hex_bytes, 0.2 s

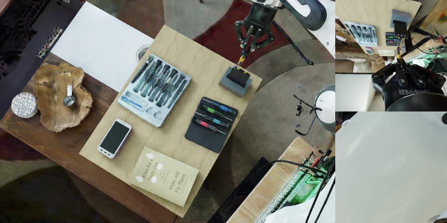R 246 1144 468, -28 70 -66, 91 -2 -41, 11. Camera 1643, 0 97 24, 100 0 0

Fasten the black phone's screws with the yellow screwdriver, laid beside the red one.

800800800800800800FF2
